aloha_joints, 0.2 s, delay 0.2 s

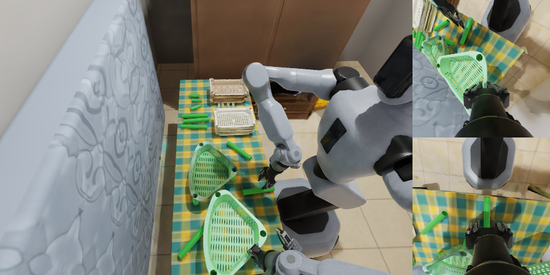R joints -150 -76 79 122 -23 -26 -61, 282 -27 69, 21 1 -98, -4 100 1, 51. L joints 113 23 -54 -105 10 -23 31, 435 291 169, 19 -30 -93, -52 78 -36, 14. Camera 617 415 1119, -7 -60 -80, -99 12 0
[1.974, 0.404, -0.939, -1.841, 0.172, -0.393, 0.537, 0.16, -2.621, -1.324, 1.386, 2.121, -0.395, -0.446, -1.067, 0.56]

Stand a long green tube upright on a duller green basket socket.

[1.974, 0.404, -0.939, -1.841, 0.172, -0.393, 0.537, 0.00, -2.682, -1.333, 1.389, 2.068, -0.430, -0.436, -1.071, 0.55]
